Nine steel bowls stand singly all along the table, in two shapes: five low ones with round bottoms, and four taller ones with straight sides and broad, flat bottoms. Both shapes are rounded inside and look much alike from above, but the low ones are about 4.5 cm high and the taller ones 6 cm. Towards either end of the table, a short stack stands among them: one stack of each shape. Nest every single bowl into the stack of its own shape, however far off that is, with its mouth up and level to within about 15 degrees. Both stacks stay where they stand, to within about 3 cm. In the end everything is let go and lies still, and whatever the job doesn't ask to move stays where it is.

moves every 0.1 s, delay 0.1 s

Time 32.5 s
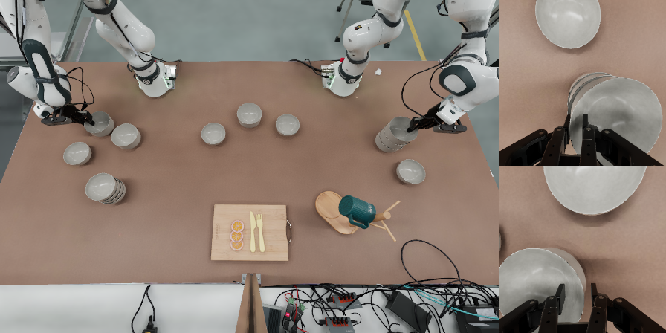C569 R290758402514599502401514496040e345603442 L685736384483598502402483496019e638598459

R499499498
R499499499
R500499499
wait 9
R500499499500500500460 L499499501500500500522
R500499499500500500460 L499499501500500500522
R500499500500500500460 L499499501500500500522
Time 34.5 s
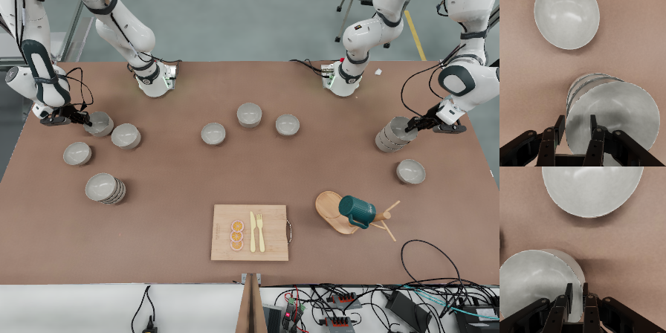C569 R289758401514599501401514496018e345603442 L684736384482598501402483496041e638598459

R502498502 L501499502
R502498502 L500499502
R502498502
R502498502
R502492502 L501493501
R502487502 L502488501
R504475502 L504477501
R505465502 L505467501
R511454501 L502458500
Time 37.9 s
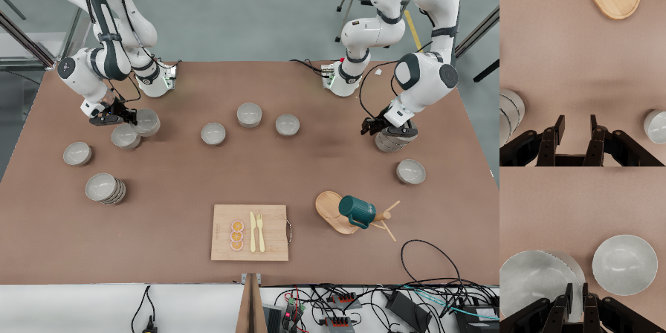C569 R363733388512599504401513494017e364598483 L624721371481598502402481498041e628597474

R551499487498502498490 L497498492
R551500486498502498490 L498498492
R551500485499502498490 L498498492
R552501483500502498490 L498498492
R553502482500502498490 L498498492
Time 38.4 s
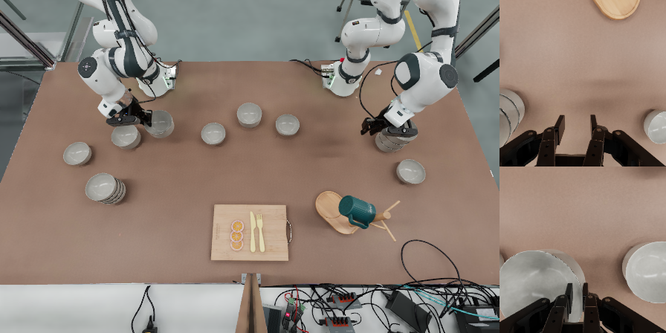C569 R381732386512599502401512494017e364598482 L624721371481598502402481498041e628597474

R554503480500502498490 L498498492
R554504480501502497490 L498499493
R555504481501502497490 L499501495
R555504481501502497490 L500502497
R556504481501503497490 L502503498
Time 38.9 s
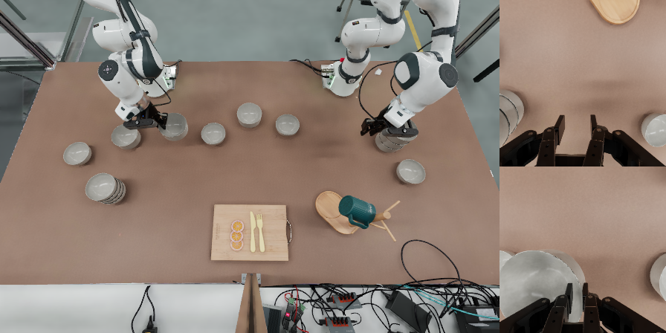C569 R398732382512599501401512494017e367597475 L623719370482598501402482496041e627597474

R556504481501503497490 L503504498
R557504481501502497490 L503504499
R557504481501502497490 L503504499
R557504482501502497490 L503504499
R556505482501502497490 L503503499
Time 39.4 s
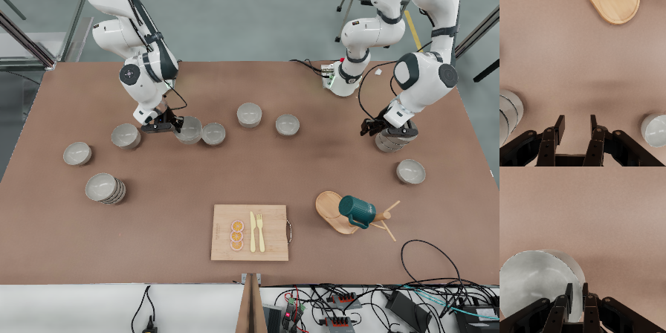C569 R416733378512599501401512494017e370597466 L623719370482598501402482496041e627597474

R555505482501502498490 L503503499
R554505481 L503503499
R553506480 L502502499
R553506480 L502502499
R553507480 L502502499
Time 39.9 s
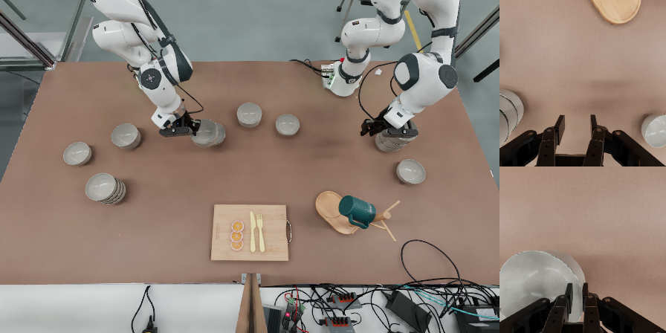C569 R434733375513599501401513496017e375598456 L623720370482598502402482496041e627597473

R554508481 L502501499
R554508481 L502501500
R555509481
R555509481
R554511481
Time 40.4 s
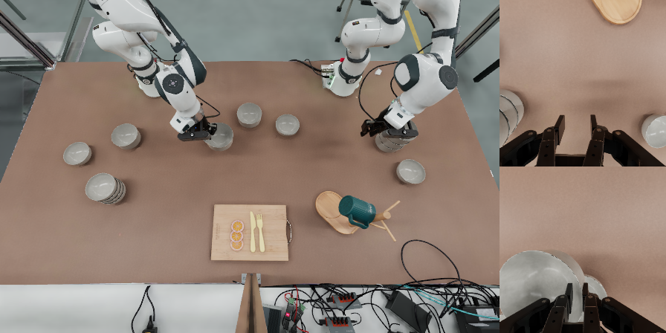C569 R451734371513599501401513496017e380601445 L623720369482598502402482496041e627597473

R554512482
R553514482
R553516482
R548520483
R540523484
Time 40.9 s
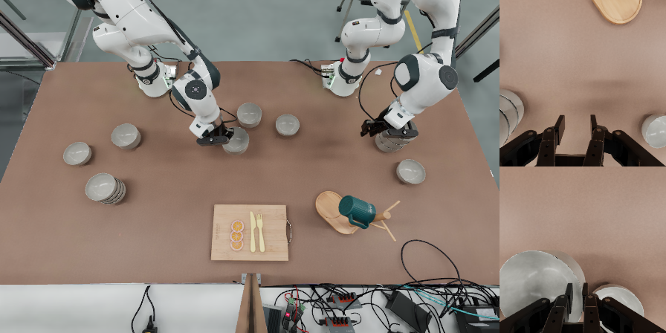C569 R469737367514599500401514495017e387607434 L623720369482598502402482495041e627597473

R531523485
R522523487
R516521488
R512518489
R511515490
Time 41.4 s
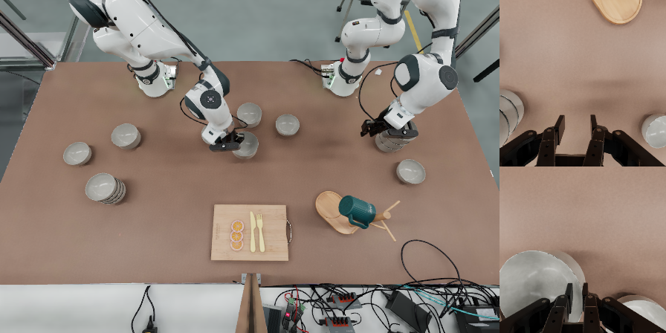C569 R478745365513599502401514496017e392613426 L623720369482598502402482496041e627597473

R510511490
R509511491
R507511491
R506512491
R506512491
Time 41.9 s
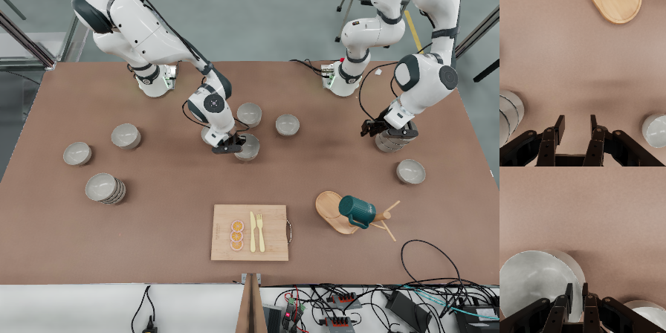C569 R480749365513599503401513496017e394616423 L623720369482598502402482496041e627597473

R506509491
R506506492
R506504492
R505503492
R505503492
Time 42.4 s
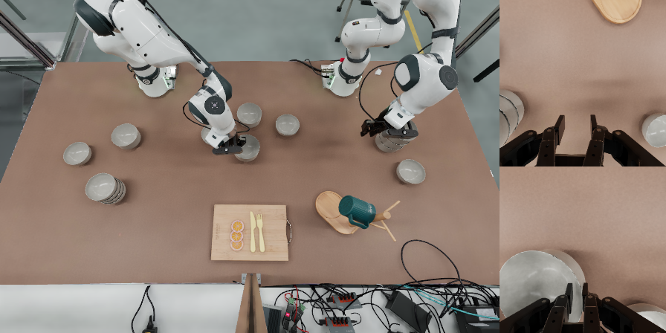C569 R480751365513599503401513496017e395617422 L623720370482598502402482496041e627597473

R505503492
R505503492
R505503492
R504503493
R503503495
R502502497
hold
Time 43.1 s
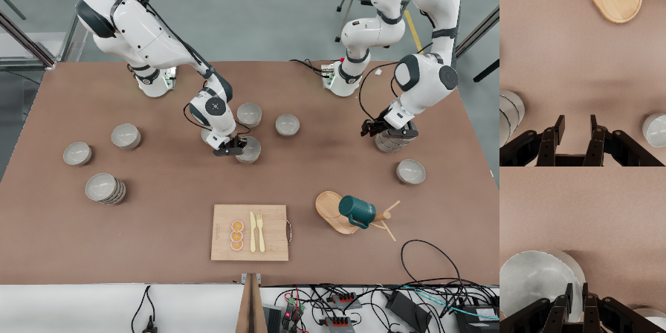C569 R481751363514599502401514496017e396618421 L623720370482598502402482496041e627597473

hold
R499498501
R499498501
R499498501
R499498501
R499498501
R499498502
R499498502
R498498501
R498498501
R498498501
R498498501
R498498501
R498504499501500498490
R497509496502500496490
R497514496502500496490
R497518498502499496490
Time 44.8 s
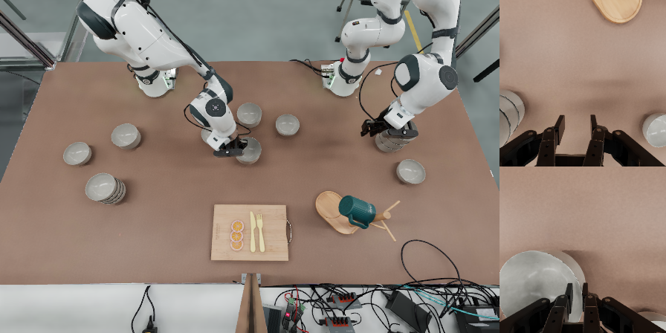C569 R482752361515599501401515497017e396619420 L623720370482598502402482496041e627597473

R499518502502498497490
R500516504502498497490
R500510504502498498524
R500505503502498498524
R500502502501498498524
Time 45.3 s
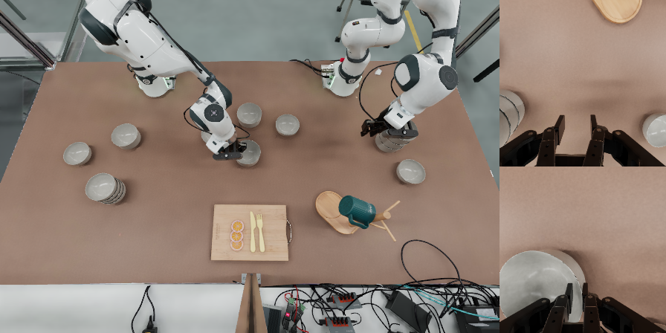C569 R481757361516599502401516498021e397621418 L623720370482598502402482496041e627597473

R499501502501498498515
R499502503
R498502503502498499500
R498502504502498499500
R498502504502498499500
R498502504502498499500
R498502504502498499500
R498502504502498499500
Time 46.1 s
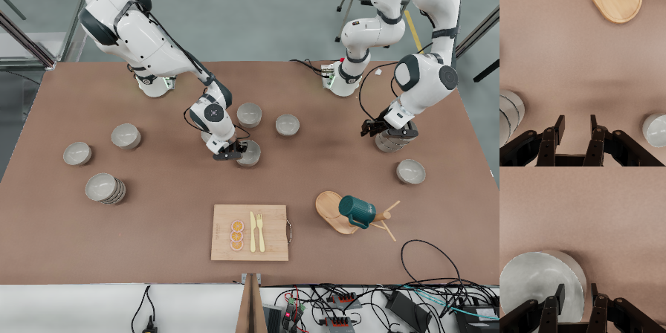C569 R482757361517599501401517498041e397621418 L623720370482598502402482496041e627597473

R498502504
R497497504
R497491504
R496479504
R494469505
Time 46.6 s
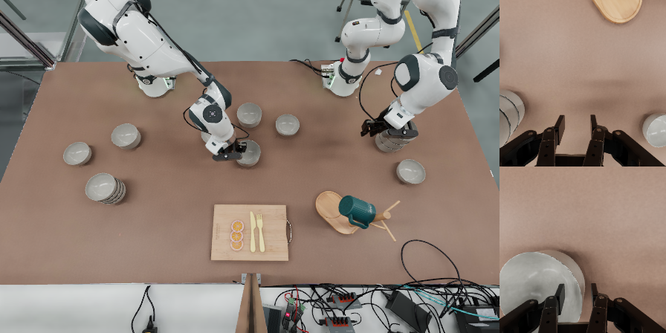C569 R481757360517598502402517496041e396621418 L623720370482598502402482496041e627597473

R485459509
R477453514501500500500
R467456522500500499500
R460461528
R454469532500500499500
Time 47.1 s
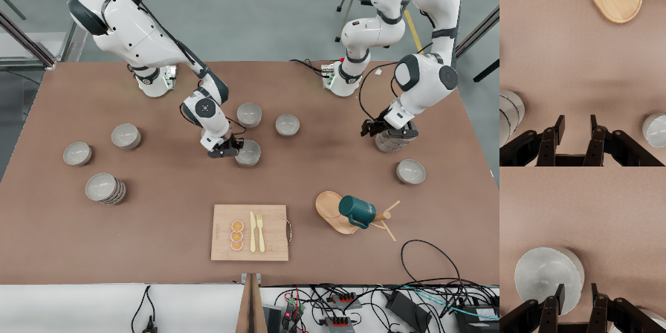C569 R478746361520598503402520496041e391615423 L623720370482598502402482496041e627597473

R452474533
R451478532499501498500
R452480530498501498500
R452483529497501498500
R452484529497501498500
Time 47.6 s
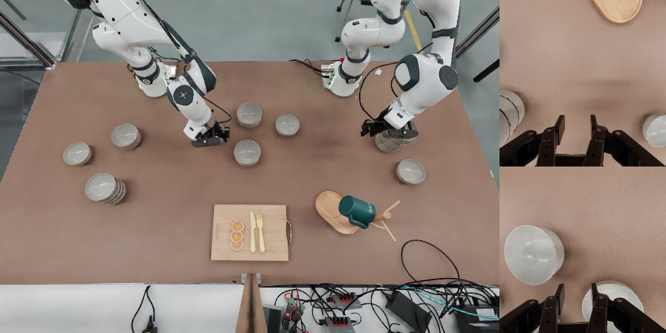C569 R463740371522597505403523496041e383605436 L623720370482598502402482496041e627597473

R452486529497501498500
R452487528497501498500
R452490527496502498500
R453493527496502498500
R456499525496502499500
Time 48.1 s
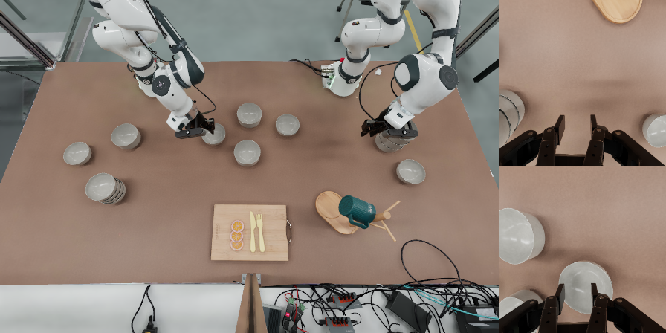C569 R448738380526596506404527496041e378600450 L623720370482598502402482496041e627597473

R460503522496501499500
R467504517497501500500
R478506512497501500500
R487507508
R494507505
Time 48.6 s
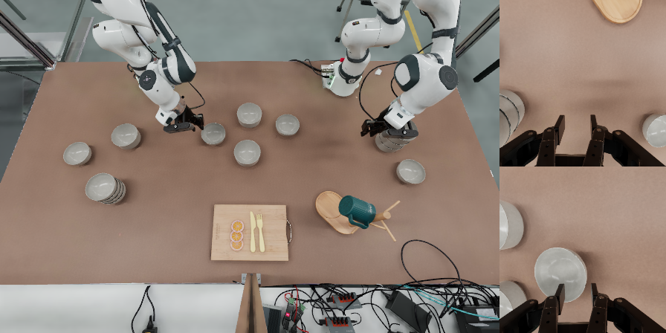C569 R435742387527596504404527496041e376598458 L623720370482598502402482496041e627597473

R497507504
R500506504
R502507503
R504509502
R505510501
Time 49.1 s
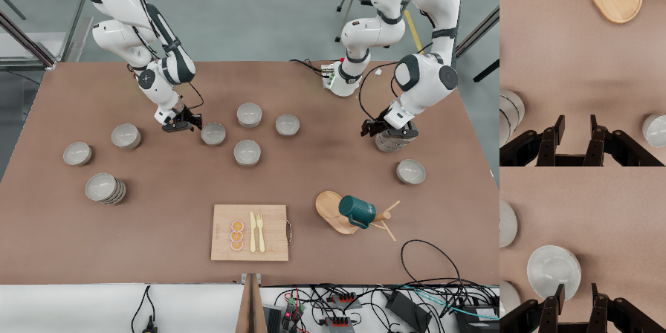C569 R433744388527596503404527496041e376598458 L623720370482598502402482496041e627597473

R505511500
R505509500
R505506500
R505503500
R506501499
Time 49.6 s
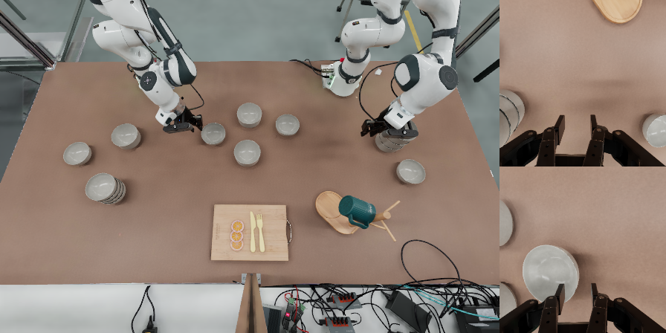C569 R433747389526596503404526496041e377598455 L623720370482598502402482496041e627597473

R506500499
R506500499
R506500499
R506500499
R506500499
R505500499
R503501499
R501501498
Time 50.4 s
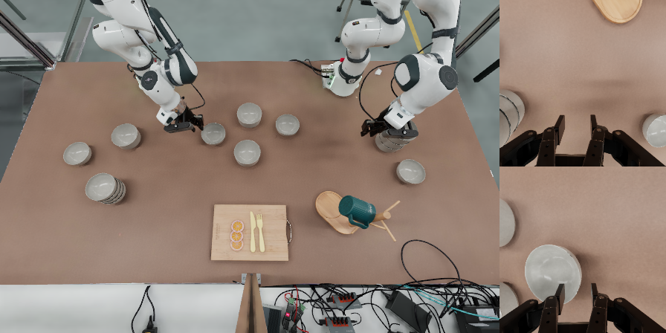C569 R434747389527596502404527496041e377598455 L623720370482598502402482496041e627597473

R500501498
R500501498
R501500498
R501500498
R501500498
R501500498
R501500498
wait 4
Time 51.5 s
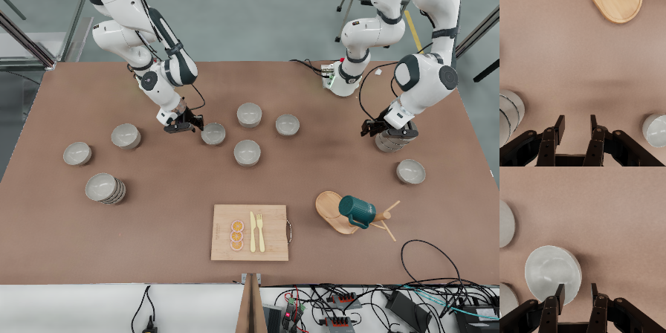C569 R434747389527596502404527496041e377599455 L623720370482598502402482496041e627597473

hold
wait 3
R503509500
R507519500
R510526500
R512530501
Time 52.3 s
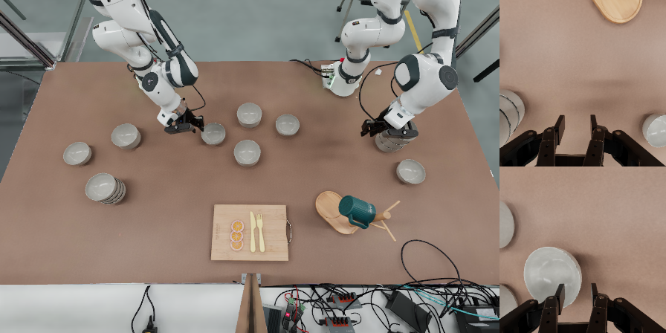C569 R435749388527596501404527496041e378599452 L623720370482598502402482496041e627597473

R512529501
R512525500
R510517500
R509511500
R507504501500500499460
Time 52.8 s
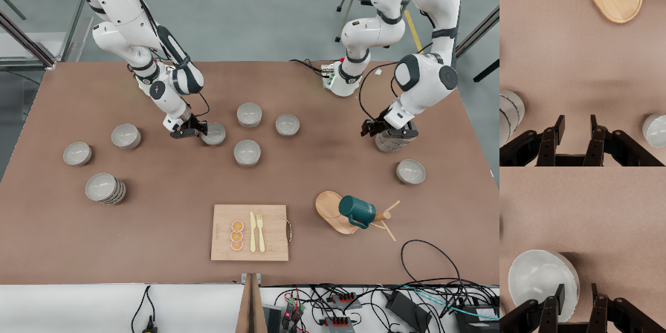C569 R437759388527596502404527497041e382603441 L623720370482598502402482496041e627597473

R506500501499500499460
R505497502499500499460
R504497502499500499476
R500500504500500500483
R499500504500500500483
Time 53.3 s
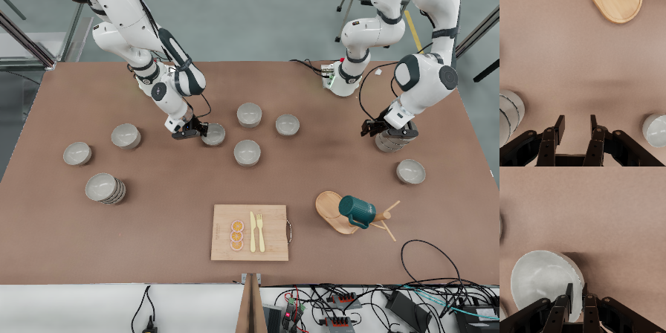C569 R439759388528596502404528497016e383604439 L623720370482598502402482496041e627597473

R499500504500500500483
R499500504
R499500504
R499500504
R499500504
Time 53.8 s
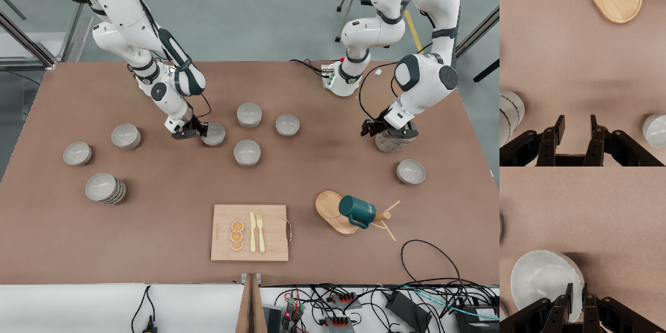C569 R439759388528596502404528497016e383604439 L623720370482598502402482496041e627597473

R499495503 L494501499
R498489503 L489503499
R494479499 L478506498
R490469496 L469509497
R480460490 L460512496
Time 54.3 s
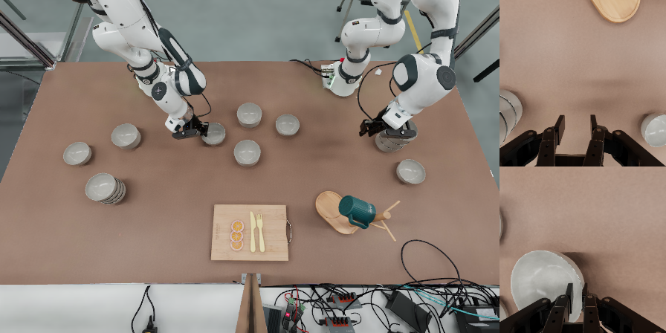C569 R439759388529596502404529497016e382603440 L621720370482598503402482496041e627597472

R471454485 L454514495
R462454481 L450515494498500500500
R456457481 L448515494
R454462482 L448513494
R454466482 L448512494499498503500
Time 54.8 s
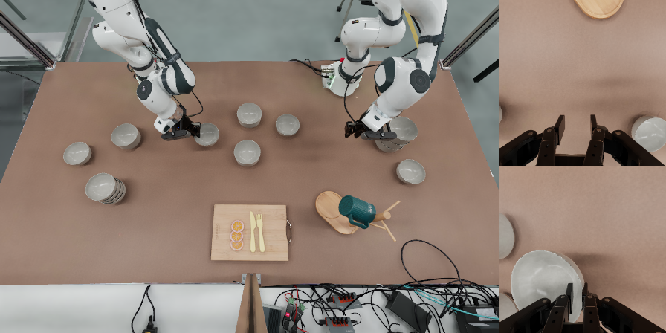C569 R432748380530595502405530497016e377600448 L606723369486599503401486498041e626597470

R454469482500499503490 L448510493499498503500
R454471481500498503490 L447510492499498503500
R455472480 L446509491499498503500
R456471478 L445509492499498503500
R456471477 L445509492499498503500
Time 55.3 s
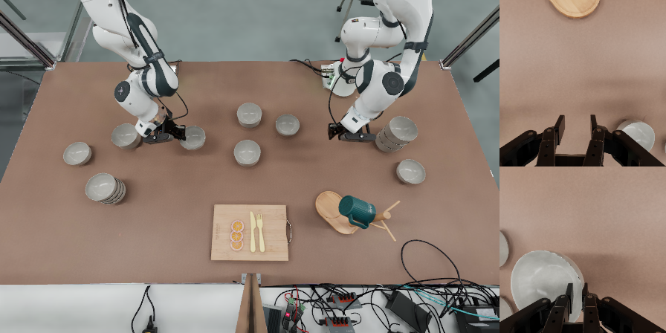C569 R417741372529596502404529498016e373598453 L589726368486599502401487498041e623597465

R456472477 L446509492499498503500
R456473477 L446509493500498503500
R455473478 L447509493500499503500
R455474478 L448509492
R455475478 L449509492
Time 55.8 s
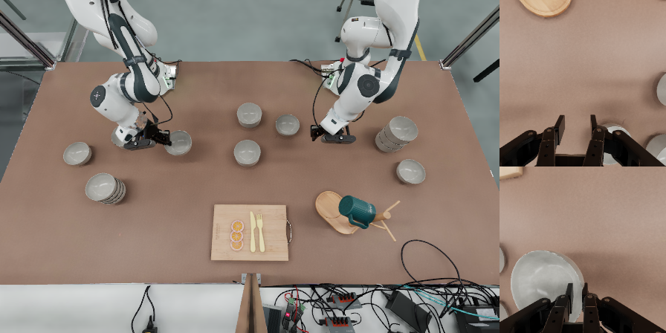C569 R404735362530595501405530497016e370598453 L571727367485599502401485497041e621598458

R454476478 L449509492499499501500
R454478478 L449509492
R454480477 L449509492
R454482476502499502490 L448509492
R453485475502499502490 L448510492
